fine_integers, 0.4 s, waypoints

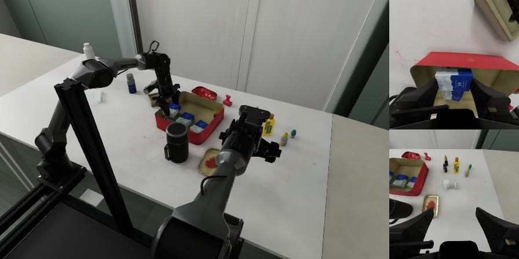R 228 -296 195, 64 0 -76, 0 -100 0, 97. L 436 100 66, -1 -18 -98, 100 -4 -1, 65. Camera -285 -358 703, 67 32 -67, 43 -90 0
22795,-29569,19477,29501,42,10769,9653,43594,9986,6580,21702,20920,-2012,6461

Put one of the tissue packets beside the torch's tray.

22798,-29585,19483,29488,35,10764,9644,43890,9953,7658,21535,20882,-1866,6336
